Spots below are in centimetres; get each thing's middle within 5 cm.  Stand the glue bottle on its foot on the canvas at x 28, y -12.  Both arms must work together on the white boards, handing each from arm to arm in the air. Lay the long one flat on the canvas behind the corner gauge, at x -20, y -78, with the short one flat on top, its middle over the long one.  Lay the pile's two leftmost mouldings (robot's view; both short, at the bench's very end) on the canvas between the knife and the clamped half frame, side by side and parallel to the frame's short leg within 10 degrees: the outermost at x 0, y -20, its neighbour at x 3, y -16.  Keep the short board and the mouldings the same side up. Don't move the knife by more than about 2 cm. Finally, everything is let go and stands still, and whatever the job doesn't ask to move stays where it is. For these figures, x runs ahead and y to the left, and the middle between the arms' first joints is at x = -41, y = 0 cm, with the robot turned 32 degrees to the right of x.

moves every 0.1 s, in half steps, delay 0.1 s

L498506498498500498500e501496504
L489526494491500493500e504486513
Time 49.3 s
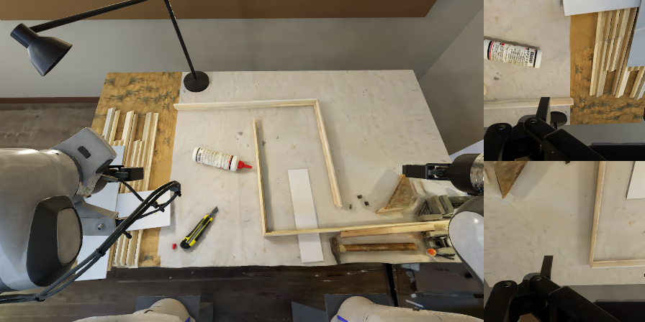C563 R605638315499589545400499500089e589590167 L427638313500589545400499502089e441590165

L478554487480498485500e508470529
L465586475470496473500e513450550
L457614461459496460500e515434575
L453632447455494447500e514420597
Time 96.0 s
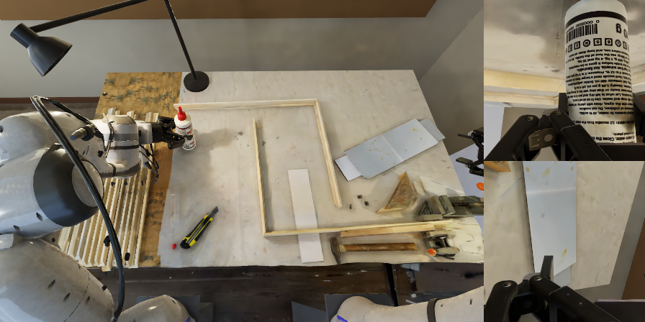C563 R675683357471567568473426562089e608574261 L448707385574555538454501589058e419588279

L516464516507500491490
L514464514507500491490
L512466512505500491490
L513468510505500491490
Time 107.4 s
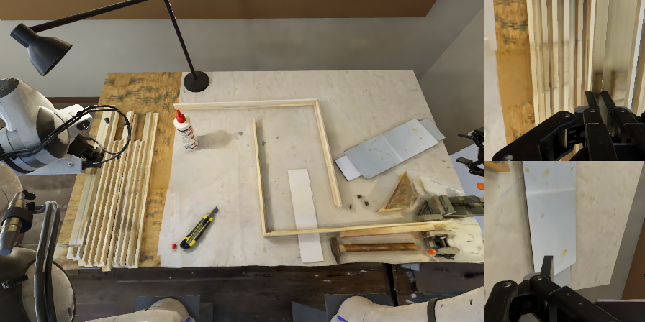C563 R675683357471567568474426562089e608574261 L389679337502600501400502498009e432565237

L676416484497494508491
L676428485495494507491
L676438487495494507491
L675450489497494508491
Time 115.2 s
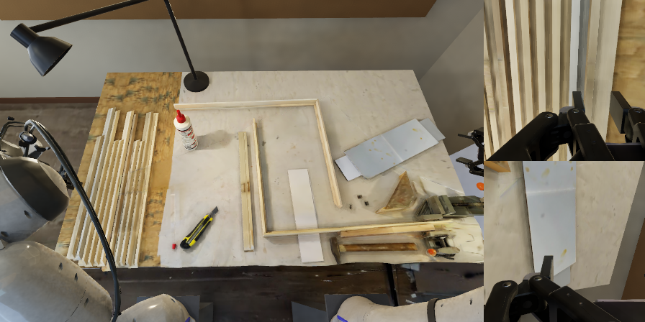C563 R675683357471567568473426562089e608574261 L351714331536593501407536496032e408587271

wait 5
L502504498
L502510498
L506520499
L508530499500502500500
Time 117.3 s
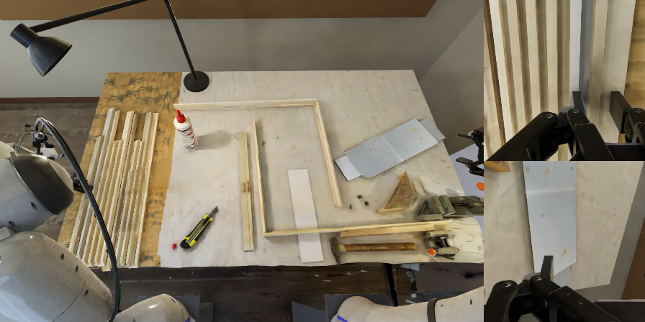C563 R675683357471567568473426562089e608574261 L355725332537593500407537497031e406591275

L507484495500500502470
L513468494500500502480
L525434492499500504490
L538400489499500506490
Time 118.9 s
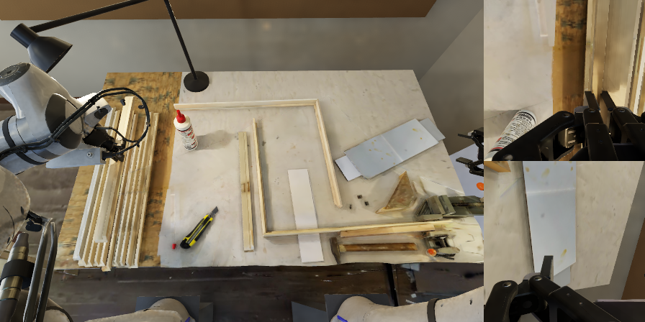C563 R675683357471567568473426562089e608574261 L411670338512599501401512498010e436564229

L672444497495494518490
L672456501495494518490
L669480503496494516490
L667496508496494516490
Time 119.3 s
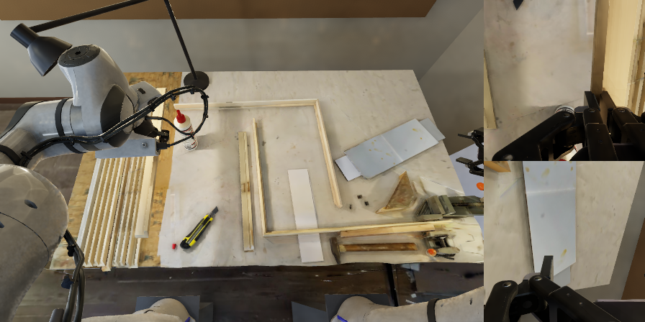C563 R675683357471567568473426562089e608574261 L440662339506600501400506497010e440564223

L660524511496494514490
L655546519498494512490
L642582527499496508490
L631608531501496506490
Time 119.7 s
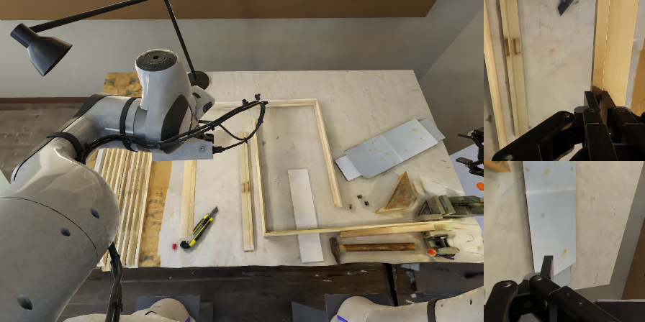C563 R675683357471567568473426562089e608574261 L467667338502600500400502497010e444564226

L609636528499496506490
L594654524499496504490
L570662518
L552662516
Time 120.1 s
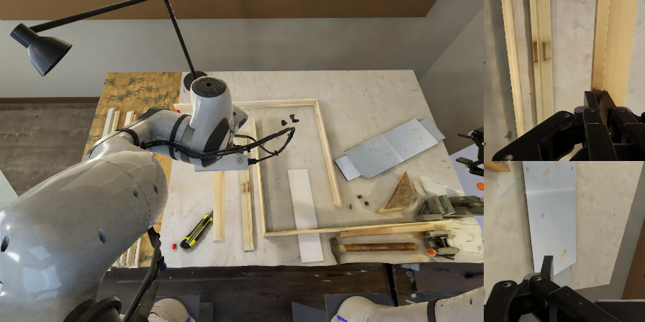C563 R675683357471567568473426562089e608574261 L485686339502600499400501497010e447566240

L534648513
L525634512
L517610511
L511592510
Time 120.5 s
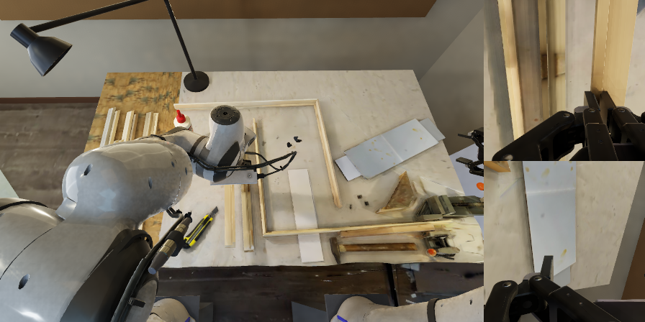C563 R675683357471567568473426562089e608574261 L491709338502600498400502496010e450571256

L504570511504496503490
L500556512503496505490
L496546512505498505490
L496540512505498505490
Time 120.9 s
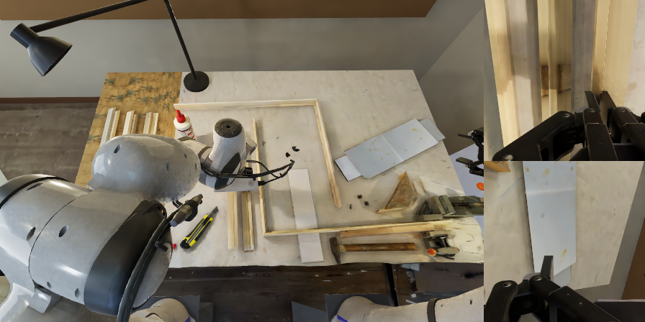C563 R675683357471567568473426562089e608574261 L492721338502600498400502495010e451575264

L498532512503498505490
L498528512
L498520512
L498514514505498505490
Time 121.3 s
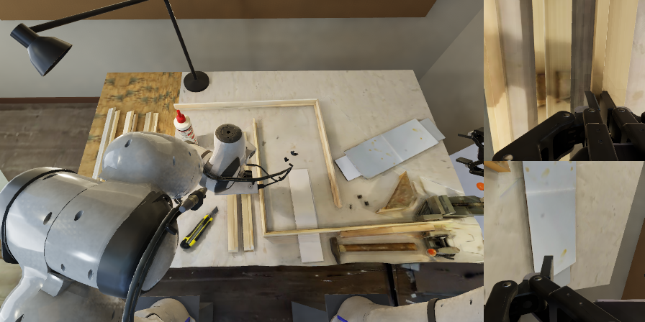C563 R675683357471567568473426562089e608574261 L492726337502600498400502495010e452577268

L498508516505498505490
L498506514503498505491
L498504514
L496502514
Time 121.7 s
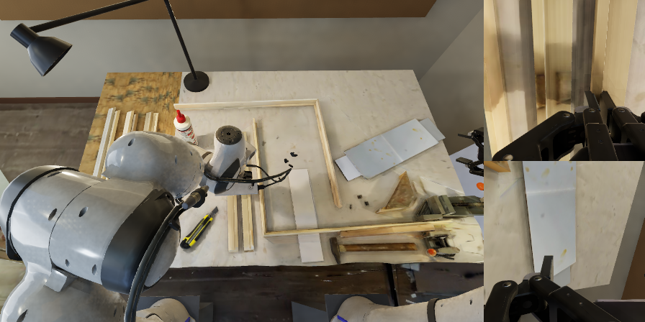C563 R675683357471567568473426562089e608574261 L492727338502600498400502495009e453578269

L496502514
L496502514
L498502512
L503502510
L503502507
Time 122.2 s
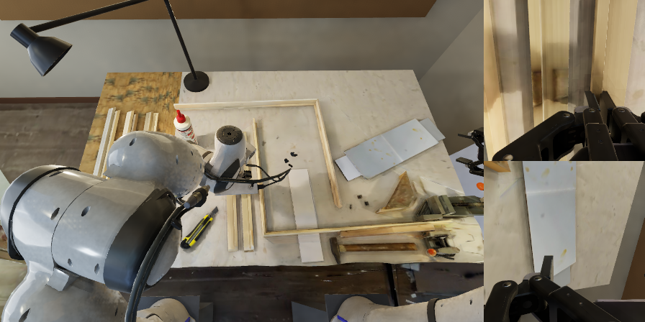C563 R675683357471567568473426562089e608574261 L491727338500600499400500495009e453578269

L501500504
hold
hold
hold
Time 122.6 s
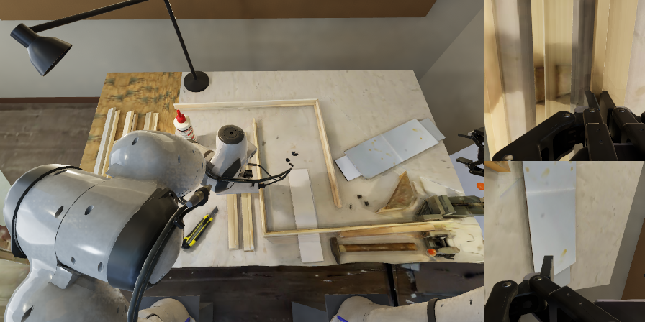C563 R675683357471567568473426562089e608574261 L492728339500600500400500494009e454578269

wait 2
L498498498
L498480498500500500515
L498464498500500500515
L498424500504500501515
L494390497506500501506
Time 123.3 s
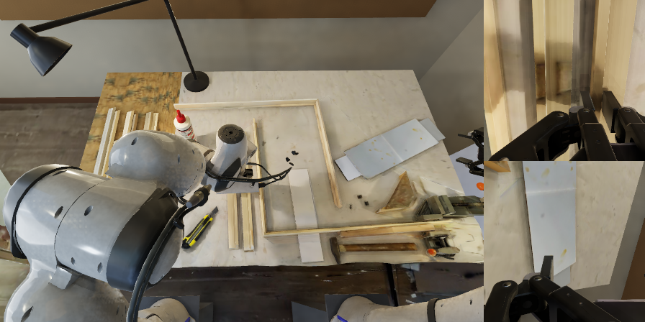C563 R675683357471567568473426562089e608574261 L492726340500600500400500494021e453578268

L493346493510500499500
L492316487512500500500
L489304480514502498500
L486302474514502498500
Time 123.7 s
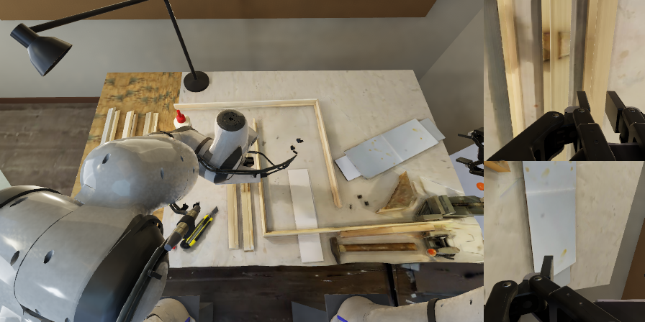C563 R675683357471567568473426562089e608574261 L492707345499600507400500494024e451572257

L484328469514502498519
L485356467512502498519
L489400466506504499540
L493434467502504498540
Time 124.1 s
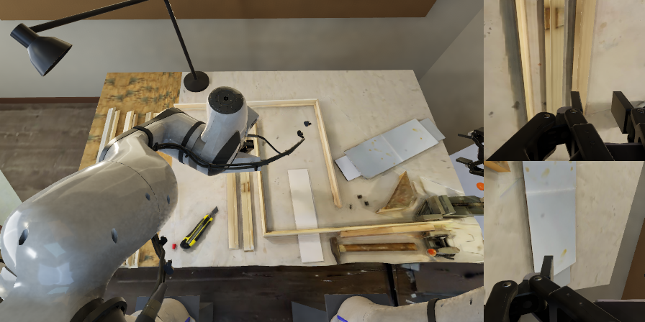C563 R675683357471567568473426562089e608574261 L489679346498598518400500493045e447565237

L498470469498504498540
L502490472497504495534
L504502472495504495525
L504504474494504497516
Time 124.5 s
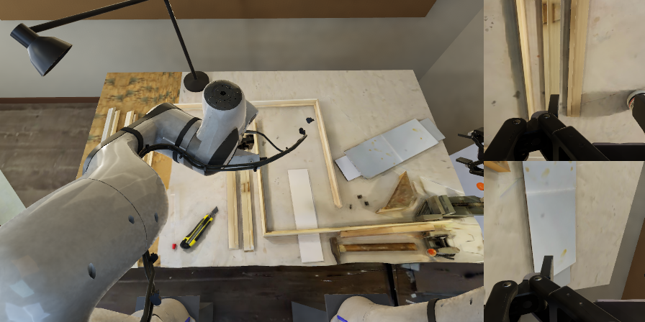C563 R675683357471567568473426562089e608574261 L489675345498598519400499493077e446565232

L503502476496502497507
L503500476496502497500
L503498480
L500496484
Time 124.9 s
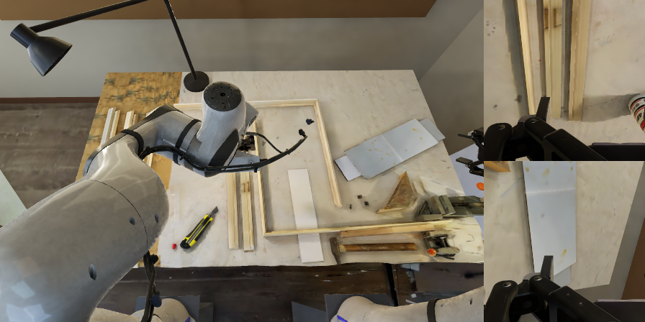C563 R675683357471567568473426562089e608574261 L489675344499598518400500494089e446565232

L497496492
L496498497
hold
L497502504
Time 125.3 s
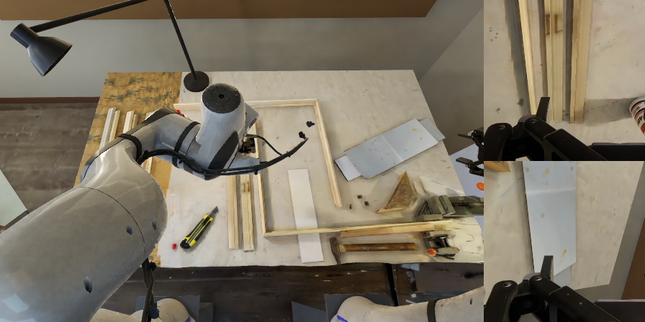C563 R675683357471567568473426562089e608574261 L489675342500598517400501495089e446564230

L497502504
L499502504
hold
hold
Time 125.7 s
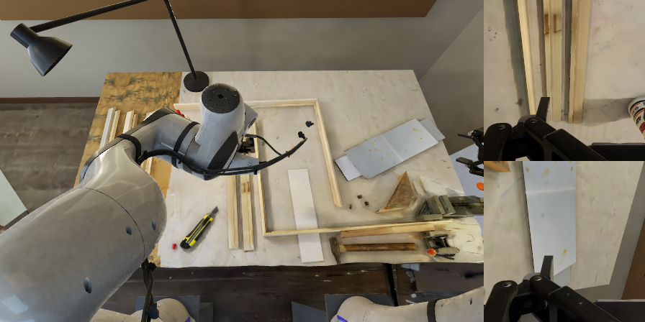C563 R675683357471567568473426562089e608574261 L489675342500598517400500494089e446564230

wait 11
L501498504
hold
hold
hold
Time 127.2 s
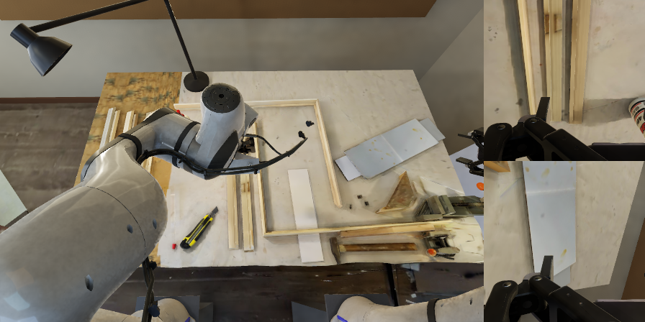C563 R675683357471567568473426562089e608574261 L489675342500599517400501494089e446564230

hold
hold
hold
hold
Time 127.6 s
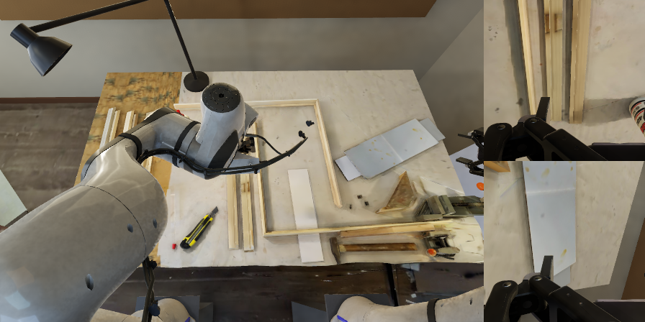C563 R675683357471567568473426562089e608574261 L489675342500599517400501494089e446564230

hold
hold
hold
hold
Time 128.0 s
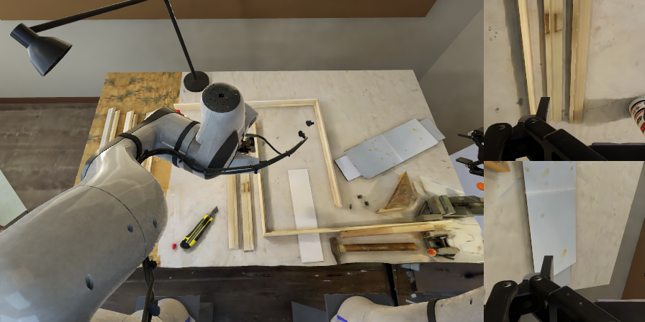C563 R675683357471567568473426562089e608574261 L489675342500599517400501494089e446564230

hold
hold
hold
hold
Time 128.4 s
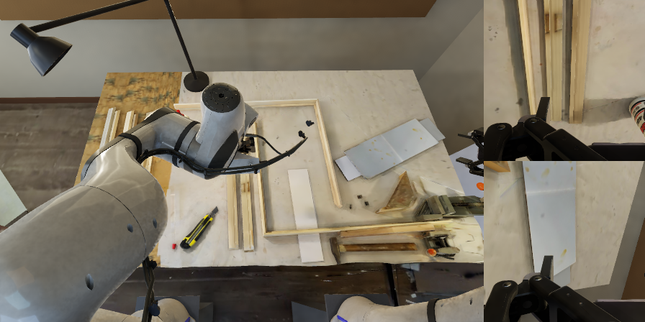C563 R675683357471567568473426562089e608574261 L489675342500599517400501494089e446564230

done
